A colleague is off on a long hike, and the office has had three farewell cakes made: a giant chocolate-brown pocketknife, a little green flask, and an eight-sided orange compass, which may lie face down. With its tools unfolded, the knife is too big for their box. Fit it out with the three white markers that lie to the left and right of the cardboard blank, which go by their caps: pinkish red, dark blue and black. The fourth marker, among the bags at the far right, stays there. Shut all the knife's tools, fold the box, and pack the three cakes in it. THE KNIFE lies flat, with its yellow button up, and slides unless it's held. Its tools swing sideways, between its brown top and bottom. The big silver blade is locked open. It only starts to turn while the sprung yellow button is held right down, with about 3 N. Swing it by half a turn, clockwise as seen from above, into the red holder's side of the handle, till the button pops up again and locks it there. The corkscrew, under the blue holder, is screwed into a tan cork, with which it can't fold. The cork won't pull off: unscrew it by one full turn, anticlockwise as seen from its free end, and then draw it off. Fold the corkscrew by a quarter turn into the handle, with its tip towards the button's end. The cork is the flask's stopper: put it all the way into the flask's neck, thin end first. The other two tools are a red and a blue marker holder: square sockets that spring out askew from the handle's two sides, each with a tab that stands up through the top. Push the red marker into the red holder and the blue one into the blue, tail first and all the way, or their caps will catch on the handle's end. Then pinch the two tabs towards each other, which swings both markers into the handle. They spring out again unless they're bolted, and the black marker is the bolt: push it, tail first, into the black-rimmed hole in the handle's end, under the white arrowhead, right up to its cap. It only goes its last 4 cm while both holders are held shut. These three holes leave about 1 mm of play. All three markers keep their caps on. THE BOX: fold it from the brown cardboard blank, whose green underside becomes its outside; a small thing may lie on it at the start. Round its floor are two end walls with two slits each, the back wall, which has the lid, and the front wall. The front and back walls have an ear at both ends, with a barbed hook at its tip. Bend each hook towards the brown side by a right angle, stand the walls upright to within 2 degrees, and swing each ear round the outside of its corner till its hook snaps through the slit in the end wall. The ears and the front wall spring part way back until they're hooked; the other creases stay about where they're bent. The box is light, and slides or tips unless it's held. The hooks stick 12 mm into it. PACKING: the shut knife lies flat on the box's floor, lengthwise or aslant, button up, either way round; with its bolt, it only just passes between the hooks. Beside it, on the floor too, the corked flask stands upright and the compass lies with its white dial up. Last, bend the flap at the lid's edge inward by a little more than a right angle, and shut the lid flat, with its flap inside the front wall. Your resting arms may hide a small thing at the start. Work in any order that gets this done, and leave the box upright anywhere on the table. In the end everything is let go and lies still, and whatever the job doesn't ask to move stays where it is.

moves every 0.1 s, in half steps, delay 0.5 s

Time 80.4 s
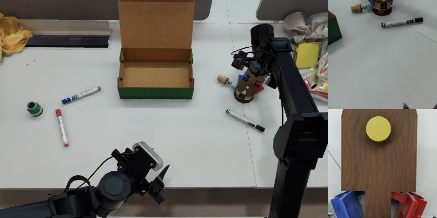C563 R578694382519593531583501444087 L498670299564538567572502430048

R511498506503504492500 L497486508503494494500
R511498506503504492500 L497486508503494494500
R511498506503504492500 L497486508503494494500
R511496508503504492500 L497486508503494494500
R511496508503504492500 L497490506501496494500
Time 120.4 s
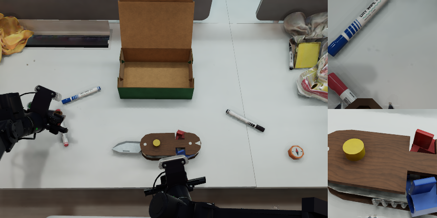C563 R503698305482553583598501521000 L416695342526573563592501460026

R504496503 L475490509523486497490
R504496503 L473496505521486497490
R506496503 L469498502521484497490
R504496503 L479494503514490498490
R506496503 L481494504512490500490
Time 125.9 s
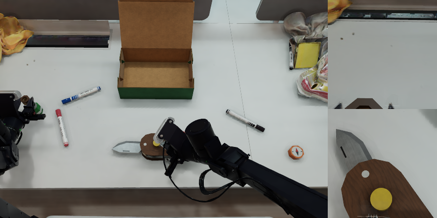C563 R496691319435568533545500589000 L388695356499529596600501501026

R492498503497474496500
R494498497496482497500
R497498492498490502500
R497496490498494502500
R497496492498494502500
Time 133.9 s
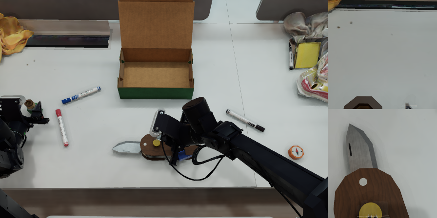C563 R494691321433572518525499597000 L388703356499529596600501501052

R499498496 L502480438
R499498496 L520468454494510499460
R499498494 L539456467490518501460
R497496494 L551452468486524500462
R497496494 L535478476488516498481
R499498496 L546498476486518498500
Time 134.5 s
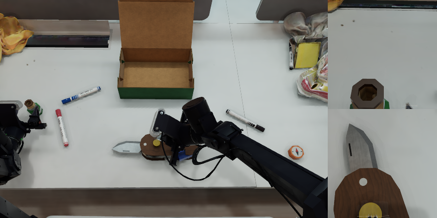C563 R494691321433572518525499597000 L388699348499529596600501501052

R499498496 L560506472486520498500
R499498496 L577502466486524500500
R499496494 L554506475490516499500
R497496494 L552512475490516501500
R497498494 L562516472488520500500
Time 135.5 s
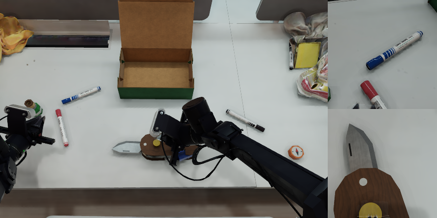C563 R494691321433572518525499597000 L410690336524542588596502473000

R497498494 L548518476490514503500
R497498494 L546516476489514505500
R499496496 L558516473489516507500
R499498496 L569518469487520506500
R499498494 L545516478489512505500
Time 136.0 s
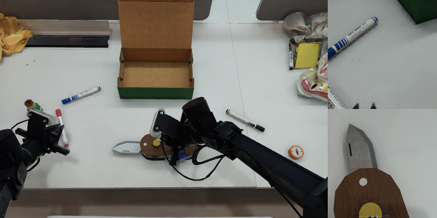C563 R494691321433572518525499597000 L426693330537549579590501457000

R499506496 L546516476489512505500
R497514496 L556516473489516507500
R497520496 L567518468487520506500
R497514496 L543512479491512505500
R497512496 L543510479491510505500
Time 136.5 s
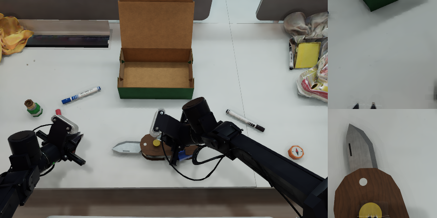C563 R494691321433572518525499597000 L439695324546556569583501444000

R497516496 L555512477491514507500
R499520496 L566514470489518509500
R499514496 L543510481493512507500
R497510496 L543510481493512507500
R497510496 L555512477493514507500
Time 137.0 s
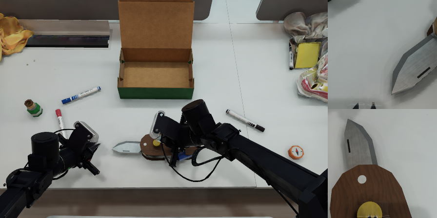C563 R494694321433572518525499597000 L451698318552561560575501434000

R499514496 L568514471491518509500
R499512496 L545510484495510507500
R501520494 L517526496
R503528492 L500546502
R503524492 L500556502
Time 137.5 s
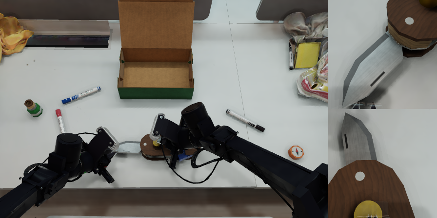C563 R494698321433572518525499597000 L466701312557568546563501422000

R505516493 L501554504
R509516493497500496500 L498530528502502498500
R509516493495500495500 L496506548502504498500
R507518491495500495500 L500494542504506497500
R507518491495498495500 L500496528502510498500
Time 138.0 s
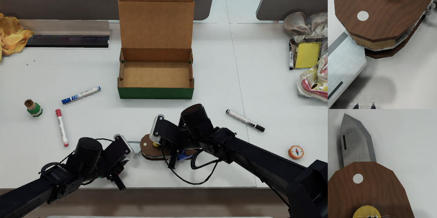C563 R493699322431570518524498597000 L471709309556572541559500419000

R507516491495500495500 L499500524500512500500
R509516491495500493500 L499498524500512500500
R509518493497500494500 L500500514500510500500
R509518493497500494500 L501500510498508500500
R511518493495500493500 L503502510498508498500
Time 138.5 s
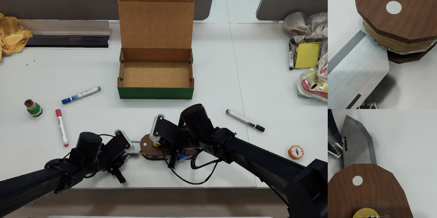C563 R493699322430569518524498597000 L470713316558571541557501418000

R509516493495502493500 L502500512498508498500
R509518491495500493500 L502500512500508500500
R511518493497502494500 L504500513500508500500
R511518493495502493500 L503500504498506500500
R509518493495502493500
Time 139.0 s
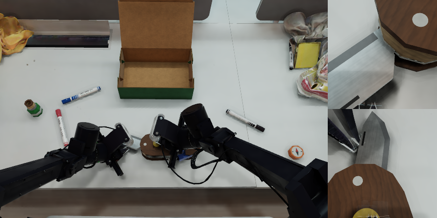C563 R493699322430569518523498597000 L470713321560571537552501415000

R511518493495502493500 L503502496
R511518493495502493500 L503502496
R511518493495500493500
R509518493495500493500
R509518491495500493500
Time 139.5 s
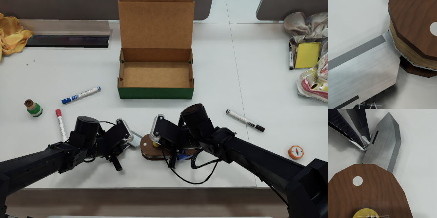C563 R492699322430569518523498597000 L470713324561571535549501413000

R509518491495502493500
R509516491495502493500
R511518493497502494500
R511518493497500494500
R511516493497500494500
R511488491495502493500
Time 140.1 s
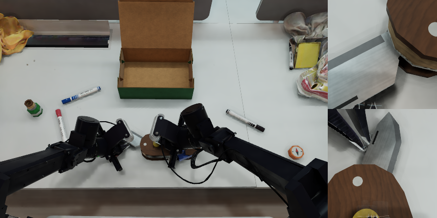C563 R492699322430569518523498597000 L470713324561571535548501413000

R511458489495500493500
R539466493497500504500
R563482498502500516500
R573498498503498521500
R565490496507494525500
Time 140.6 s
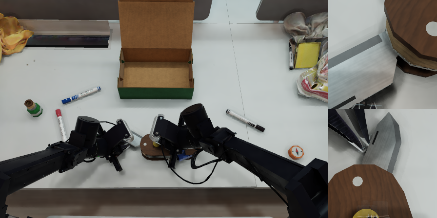C563 R493699322430569518523498597000 L470713323562571534548500412000

R565484496508494527500
R565486496507494525500
R559504496507494527500
R557520493508492527500
R551526495509492525500
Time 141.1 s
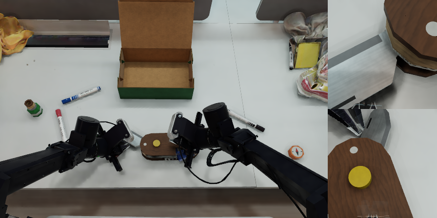C563 R507695322425563520526500597000 L470713323562571534548500412000

R527520495508494517500 L504498519500508498500
R503518492505494511500 L509496538500514498500
R495518493501494506500 L516496546502518498500
R497522494 L523496543502522498500
R499522492 L530498536502524500500
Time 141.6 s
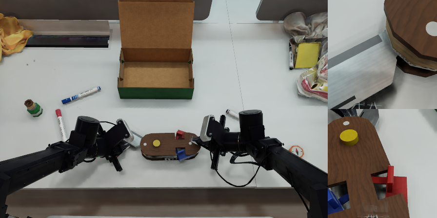C563 R523698323415548522526501597000 L470713323562571534548500412000

R503520492497502496500 L534498533502524500500
R503520492495502493500 L539498527500528500500
R503520492493502493500 L544498522500534498500
R503520492493502495500 L545498512500538498500
R503520492493502495500 L548498506500540500500
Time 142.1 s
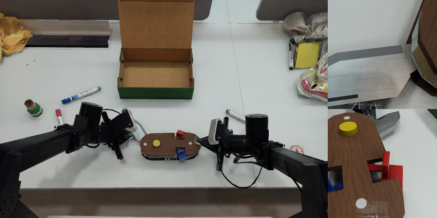C563 R523701323411540521522498598000 L474713334566571525536500407000

R503520492493504493500 L551498499498542500500
R505520493493504493500 L551498493498544500500
R503520492493504493500 L542500485498542498500
R503520492491502493500 L531500482498538498500
R505520493491504493500 L525500479496536499500
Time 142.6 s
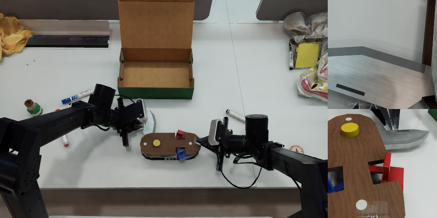C563 R523701323411540521522497598000 L484713341570571509512501401000

R503520490491504493500 L525498479496534499500
R503520492493504495500 L525498475496534499500
R505520493493502495500 L524498473496536499500
R503520492491502495500 L522498471496536499500
R505520493491504493500 L520498470494534499500
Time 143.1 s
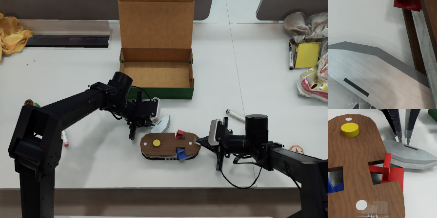C563 R523701323411540521522497598000 L493713342569571488481502402000

R505520493491504493500 L518498468494534499500
R505520491493504493500 L517498466494534499500
R505520491493502493500 L517496466496534499500
R505520493493502495500 L515496466496534501500
R505520491491504495500 L509496465496526501500
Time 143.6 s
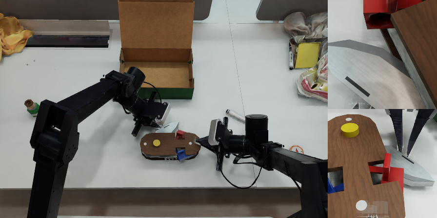C563 R523701323411540521522497598000 L499713339564571471456502410000

R505520493491504493500 L503500464496516503500
R505520493491504493500 L497500475496508503500
R505520491491502493500 L496500487
R505520493493502493500 L483484510496502503500
R505520491491504495500 L471470533496502503500
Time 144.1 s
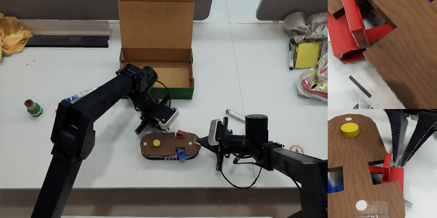C563 R523701323411540521522497598000 L504713335555571456435503424000

R505520493493504495500 L465456524499488508500
R505520493493504495500 L464450499498474512500
R505520493491504493500 L479444491503470510500
R505520493491504493500 L486448498505472507500
R505520493491504495500 L484464500503476508500
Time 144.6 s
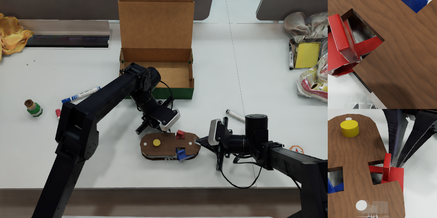C563 R523701323411540521522497598000 L503710337554570454433504426000

R505520493491504495500 L488480500501484508500
R505520493491504493500 L490482501501488506500
R505520493491504493500 L488484496499488506500
R505520493491504493500 L488480496501488506500
R505520493491502493500 L490480499501488506500
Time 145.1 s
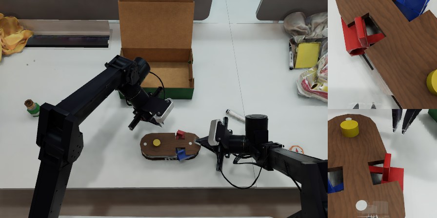C563 R523701323411540521522496598000 L498700336558574465447502415000

R505520493491502495500 L490482499501488506500
R505520491493504495500 L488482498501488506500
R505520493493504493500 L490484499501490504500
R505520493493504493500 L492488499499494504500
R505520493491504493500 L494494499
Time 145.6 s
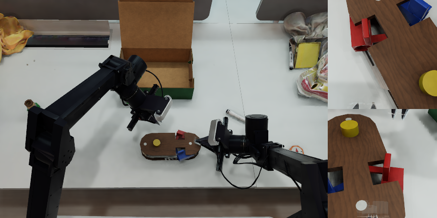C563 R523701323411540521522497598000 L496696336558576471455501411000

R505520493491504493500 L494496499
R505520491491504493500 L494500497
R505520493491504495500 L494500497
R505520493491504495500 L494500497
R505520493491504495500 L494500497
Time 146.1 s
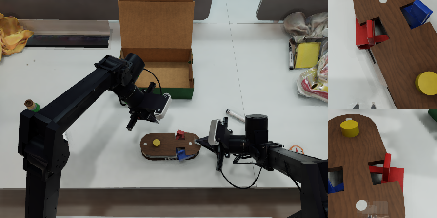C563 R523701323411540521522497598000 L495693336559577475459501409000

R505520493493504493500 L494500497
R505520493493504493500 L494500497
R505520493491502495500 L494500497
R505520493491502495500 L494500497
R505520493491504493500 L496498499
R505520493493504493500
R505520493493504493500
R505520493493504493500
R505520493493504493500
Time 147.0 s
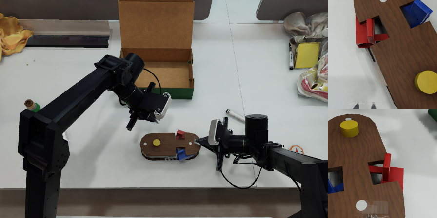C563 R523701323411540521522497598000 L495693336558577474460500409000

R505520493493502493500
R505520493493502493500
R505520491491504495500
R505520493491504495500
R505520493491504493500
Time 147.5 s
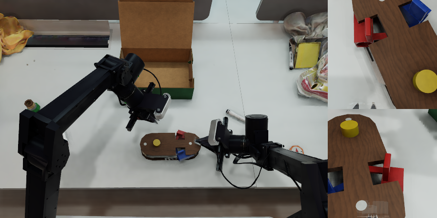C563 R523701323411540521522497598000 L495693336558577474460500409000

R505520493491504493500
R505520491491504495500
R505520493491504495500
R505520493491504493500
R505520493491504493500 L482498502501484504534
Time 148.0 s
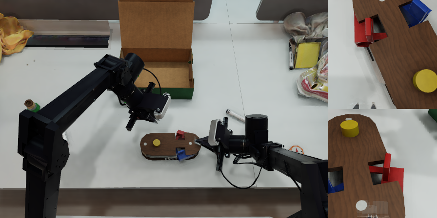C563 R523701323411540521522497598000 L495693336558578474460500409000

R505520493491502493500 L461498505503468508534
R505520493493502493500 L450496514505458511524
R505520491493504495500 L451500518505456511506
R505520493493504495500 L452500516503456510500
R505520493491504495500 L452500514501456510500
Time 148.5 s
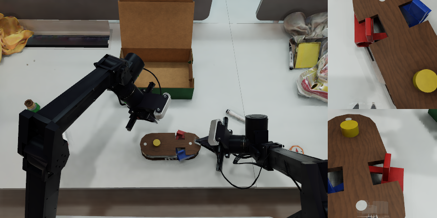C563 R523701323411540521522497598000 L494693336558578475461500408005

R505520493491504493500 L452500514501456510500
R505520493491504493500 L452500514500456512500
R505520493491504495500 L450500514498456512500
R505520491491504495500 L450500514496456512500
R505520493491504493500 L448502513496456512500
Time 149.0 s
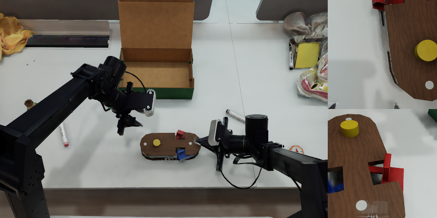C563 R523701323411540521522496598000 L481691337555584497495500400034

R505520493491504493500 L448502511496456512500
R505520493491502493500 L448502511496456512500
R505520493491502493500 L448504511495456509500
R505520493491504495500 L446506511495456509500
R505520493493504495500 L446506511493456509500
